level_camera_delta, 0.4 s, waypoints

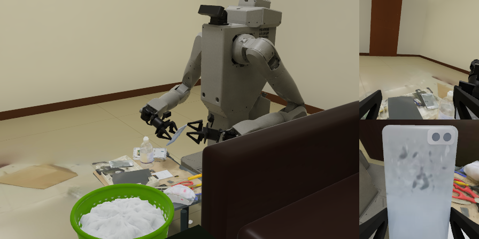R -30 770 1846, 75 42 -52, -59 5 -80, 73. L 48 671 1696, -97 -23 2, 6 -15 99, 89. Camera 967, 0 34 94, 100 0 0

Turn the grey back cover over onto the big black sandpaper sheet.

R497450499479496473489 L495476547499523525500
